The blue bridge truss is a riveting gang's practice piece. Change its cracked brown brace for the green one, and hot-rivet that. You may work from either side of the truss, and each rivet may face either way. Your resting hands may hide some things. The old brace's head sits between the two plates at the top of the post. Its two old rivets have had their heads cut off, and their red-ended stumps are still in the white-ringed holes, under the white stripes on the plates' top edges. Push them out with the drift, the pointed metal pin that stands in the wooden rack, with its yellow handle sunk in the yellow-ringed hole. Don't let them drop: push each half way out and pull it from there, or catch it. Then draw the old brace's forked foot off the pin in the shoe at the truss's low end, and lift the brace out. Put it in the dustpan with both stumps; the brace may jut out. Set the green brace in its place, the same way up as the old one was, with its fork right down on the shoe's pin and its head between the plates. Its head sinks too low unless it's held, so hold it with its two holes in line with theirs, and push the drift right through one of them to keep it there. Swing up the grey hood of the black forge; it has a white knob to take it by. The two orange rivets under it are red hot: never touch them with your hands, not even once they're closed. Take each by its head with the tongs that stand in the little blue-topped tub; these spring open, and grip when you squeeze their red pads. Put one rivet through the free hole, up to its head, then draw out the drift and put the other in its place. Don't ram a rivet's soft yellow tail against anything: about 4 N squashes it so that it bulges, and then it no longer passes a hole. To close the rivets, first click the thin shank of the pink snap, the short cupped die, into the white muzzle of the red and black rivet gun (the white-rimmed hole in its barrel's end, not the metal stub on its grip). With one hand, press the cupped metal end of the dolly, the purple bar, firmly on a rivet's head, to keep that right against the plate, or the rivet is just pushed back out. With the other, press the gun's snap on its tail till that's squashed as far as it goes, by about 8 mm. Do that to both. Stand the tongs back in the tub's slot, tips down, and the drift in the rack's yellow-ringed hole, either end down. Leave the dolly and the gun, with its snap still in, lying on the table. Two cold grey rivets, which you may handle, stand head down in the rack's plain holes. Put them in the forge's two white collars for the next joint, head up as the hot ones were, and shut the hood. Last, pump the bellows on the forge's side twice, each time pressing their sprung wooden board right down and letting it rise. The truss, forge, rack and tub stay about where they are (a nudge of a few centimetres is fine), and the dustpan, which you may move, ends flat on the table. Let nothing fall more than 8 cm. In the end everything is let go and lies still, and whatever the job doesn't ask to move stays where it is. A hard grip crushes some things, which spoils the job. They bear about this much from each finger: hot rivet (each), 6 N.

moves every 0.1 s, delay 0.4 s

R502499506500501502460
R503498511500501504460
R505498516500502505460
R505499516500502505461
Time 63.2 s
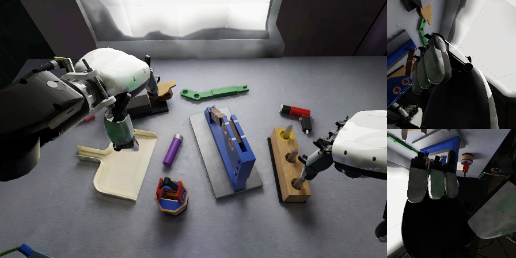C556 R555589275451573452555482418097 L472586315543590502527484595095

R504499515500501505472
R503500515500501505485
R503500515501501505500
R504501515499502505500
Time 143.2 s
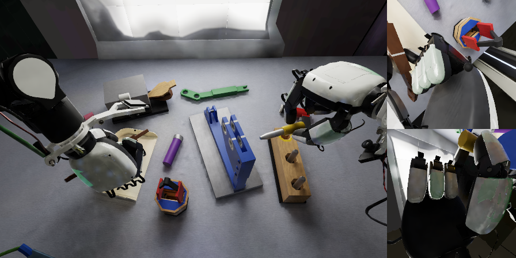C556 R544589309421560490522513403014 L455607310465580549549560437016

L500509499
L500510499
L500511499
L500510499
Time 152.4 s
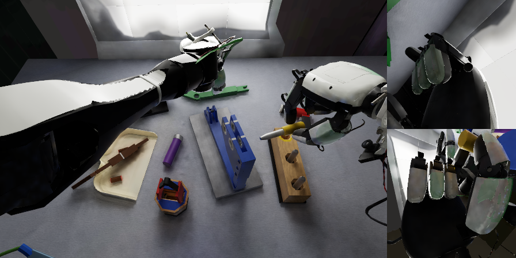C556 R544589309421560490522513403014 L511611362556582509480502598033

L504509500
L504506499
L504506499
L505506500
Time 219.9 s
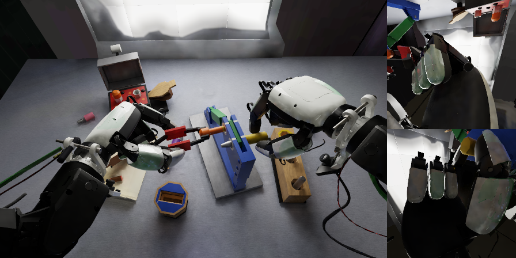C556 R527591305414550489525522406016 L489591304595520522477500597036

L508500502
L508500502
L507500502
L508500502
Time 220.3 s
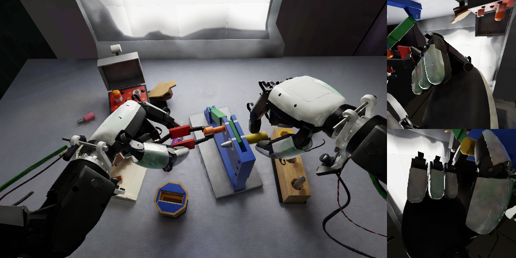C556 R527591305414550489525522406016 L491591304595520522477500597036

L508500502
L508500502
L507500502
L505500502
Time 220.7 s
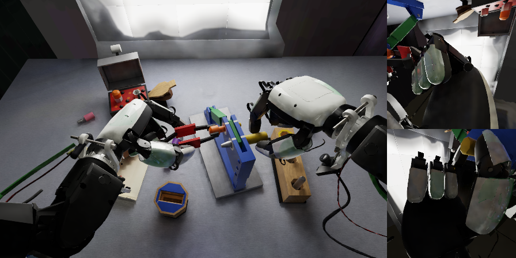C556 R527591305414550489525522406016 L493591305595521522478500597036

L502500501
hold
hold
hold
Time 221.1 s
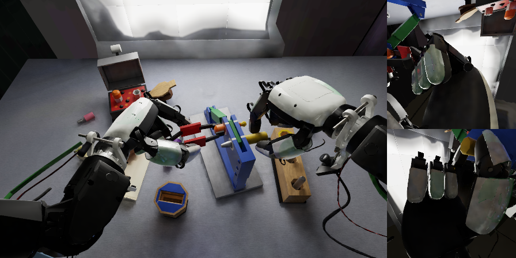C556 R527591305414550489525522406016 L496591306595520522478501597036

L501500501500500499514
L501500501500500499514
L500501500500500499508
L500501500500500500506
L499501499500500501505
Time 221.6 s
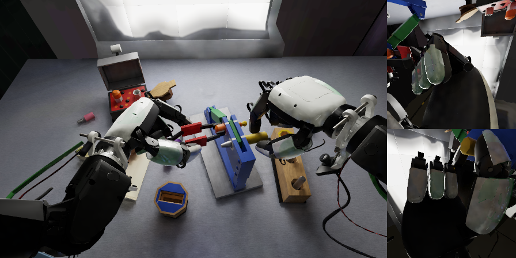C556 R527591305414550489525522406016 L496591306595520522477501597036

L500501499
hold
hold
R505500501 L494500497
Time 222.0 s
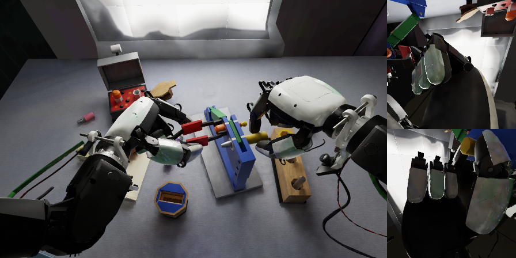C556 R527591305414550489525522406016 L496591306596519522477501597040

R510500503 L489500495
R512501504 L487501496
R514501504 L484501497
R513500504 L483500497501500501500
R514500505 L482500497501501502500
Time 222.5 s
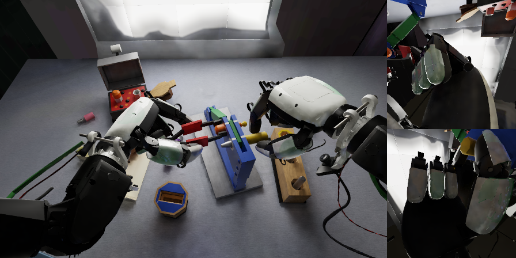C556 R527591305414549488525522406016 L496591306596519522477501597041

R516500505 L484501501502502505500
R517500505 L486500505504503507500
R519500506 L489499507504503507500
R519500506 L488500509504503507500
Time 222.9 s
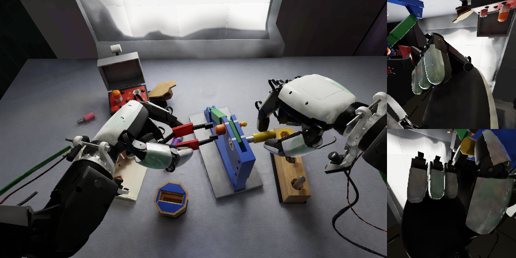C556 R531591306414549488525522406016 L491591304596518522478500598041

R514501505 L491499507503502505500
R510500504502500497490 L490498508504503507500
R506498504503499496490 L488497509505505509500
R506498504503499497490 L486496511506506509500
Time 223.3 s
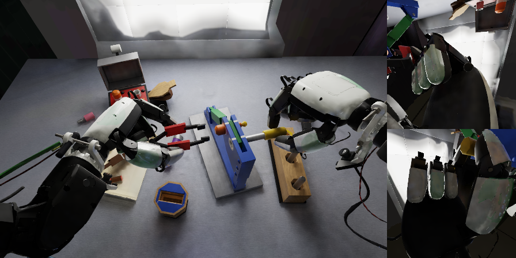C556 R536590308413549488525522406016 L488590305595524518483495598041

R504497505505498495490 L484494513506506510500
R503496506508497491490 L484494513506506511500
R501495505507497491490 L485493512506506510500
R500495504507496492490 L485492512506506509500
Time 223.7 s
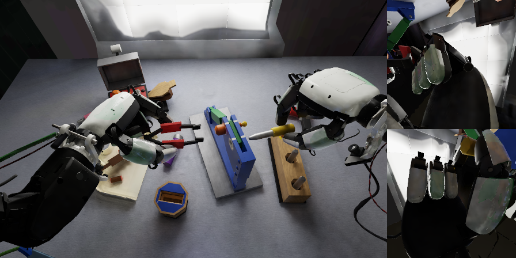C556 R540590309415552489526523406016 L485591307594532513490488599041

R500497503507495491490 L485491513506507510500
R501499502506496492490 L486491512506506509500
R501499502506496492490 L486490512506506509500
R501499502507495491490 L485491511506506510500
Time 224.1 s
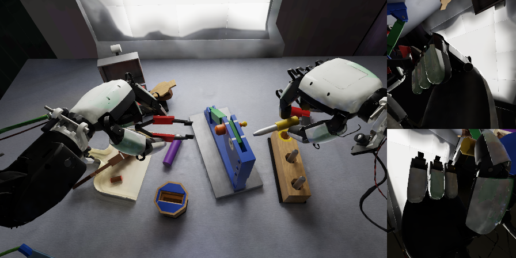C556 R542589312423563493533529410016 L480589310590544507502480598041

R500499502507495492490 L486491511505506510500
R500500501506494492490 L486490512505506510500
R501501501506494491490 L486489512505506510500
R502501502506495491490 L486489511505506509500
